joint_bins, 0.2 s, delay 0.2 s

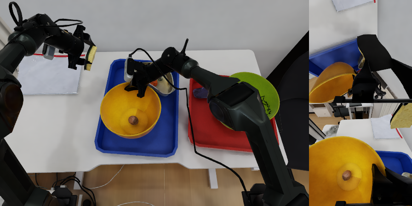R joints 31 144 -115 53 52 -88, 415 112 181, -4 72 -69, 100 2 -4, 8. L joints 1 116 -95 -22 50 -61, 499 246 275, 37 -30 -88, 87 -22 44, 55. Camera 7 17 849, 45 -1 -89, -1 -100 0

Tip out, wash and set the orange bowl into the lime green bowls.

128 129 127 128 128 128 0 128 128 128 128 128 128 46
